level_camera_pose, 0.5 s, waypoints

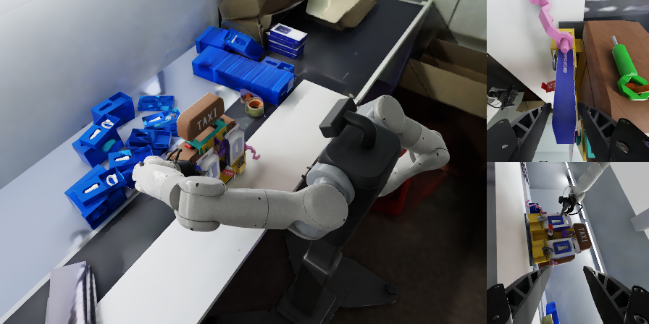R 246 1139 898, -94 -31 12, 32 -94 7, 50. L -152 1029 822, 47 65 60, -79 0 62, 41. Camera 1227, 0 77 64, 100 0 0
R562785474406469512532406507050 L462757456547565560421500562041

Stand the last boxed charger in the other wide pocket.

R561785474406469512532406507050 L456748447547565560421499562042
